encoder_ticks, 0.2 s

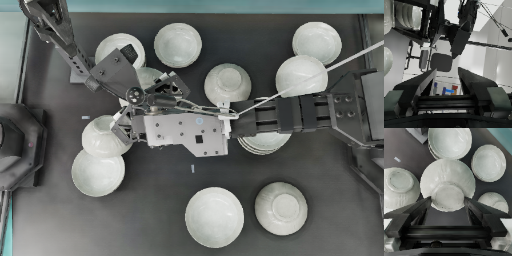R joints 4 35 -27 -31 73 58, 71 94 151, 50 21 -84, 62 -76 18, 56. L joints 64 -1 29 -70 112 24, 119 208 291, -81 -58 -9, 2 -19 98, 37. Camera -162 -4 799, 26 1 -96, 1 -100 -1
2093,2451,1738,1690,2874,2710,56,2781,2042,2380,1253,3319,2318,37

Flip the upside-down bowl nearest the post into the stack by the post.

2178,2415,1788,1402,2805,2947,15,2781,2042,2380,1253,3319,2318,38
